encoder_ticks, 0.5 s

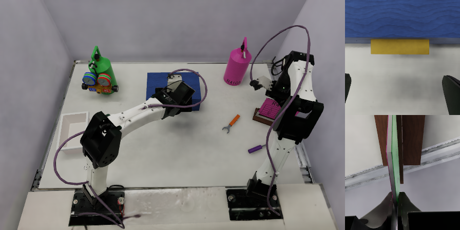R joints -19 122 118 -87 3 -84, 364 -476 139, -4 -3 -100, 91 -42 -2, 3. L joints -49 112 91 -33 -33 -37, 379 1 127, 74 0 -67, 0 -100 0, 92. Camera -173 20 939, 52 -1 -85, -2 -100 0
1832,3437,3388,1060,2085,1097,3,1487,3320,3080,1670,1670,1632,92

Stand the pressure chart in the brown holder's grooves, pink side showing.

1832,3414,3317,1124,2087,1097,0,1487,3320,3080,1670,1670,1632,92
